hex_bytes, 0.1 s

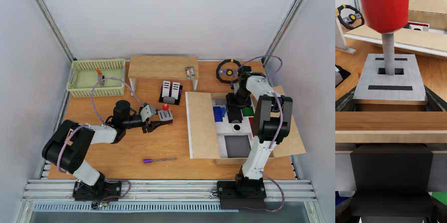R 328 903 550, -2 100 6, 100 2 1, 60. L -34 827 452, 93 25 28, 30 -2 -95, 56. Camera 961, 0 86 50, 100 0 0

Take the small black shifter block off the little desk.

80080080080B80480583E8027FD8118008008008EB
